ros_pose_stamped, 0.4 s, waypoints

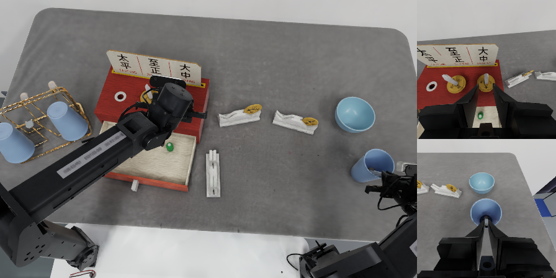R 234 -482 131, 72 -2 -69, -2 -100 0, 9. L 385 76 193, 74 -10 -67, -12 -99 1, 28. Camera -1 -8 876, 38 0 -92, 5 -100 2
right_pose: {position: {x: 0.2338, y: -0.4821, z: 0.1312}, orientation: {x: 0.920, y: -0.011, z: 0.391, w: 0.006}}
right_gripper: {position: 0.0091}
left_pose: {position: {x: 0.3848, y: 0.0760, z: 0.1933}, orientation: {x: 0.911, y: -0.053, z: 0.408, w: 0.029}}
left_gripper: {position: 0.0284}

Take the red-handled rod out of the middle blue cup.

right_pose: {position: {x: 0.2371, y: -0.4822, z: 0.1697}, orientation: {x: 0.920, y: -0.009, z: 0.391, w: 0.007}}
right_gripper: {position: 0.0000}
left_gripper: {position: 0.0296}
